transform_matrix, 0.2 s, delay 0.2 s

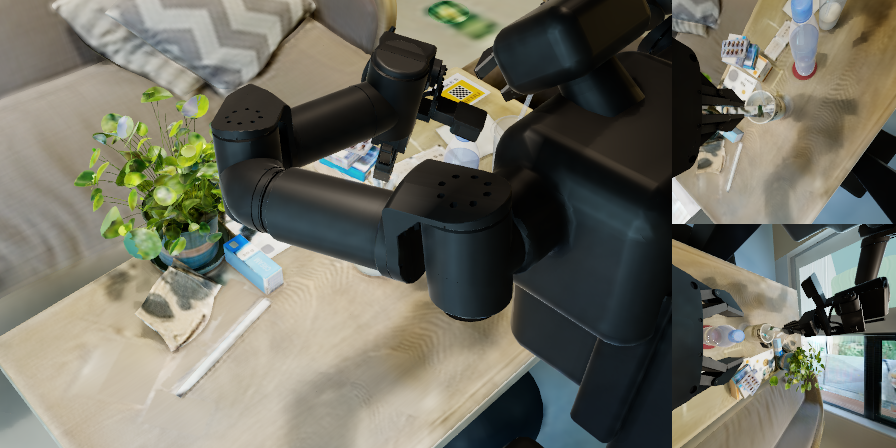R 358 -290 292, 18 85 -50, 98 -20 0, 64. L 374 -49 234, 14 7 -99, -50 86 -1, 12. Camera -334 710 1164, 51 -47 -71, -68 -73 0
right matrix: 0.102 0.979 0.176 0.358 0.487 -0.204 0.849 -0.290 0.867 -0.001 -0.498 0.292; gripper: 0.064
left matrix: -0.854 -0.502 0.138 0.374 -0.498 0.865 0.068 -0.049 -0.153 -0.011 -0.988 0.234; gripper: 0.012

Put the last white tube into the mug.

right matrix: 0.102 0.979 0.175 0.358 0.487 -0.203 0.849 -0.290 0.867 -0.001 -0.498 0.292; gripper: 0.065
left matrix: -0.863 -0.478 0.163 0.379 -0.471 0.878 0.084 -0.056 -0.183 -0.004 -0.983 0.237; gripper: 0.000
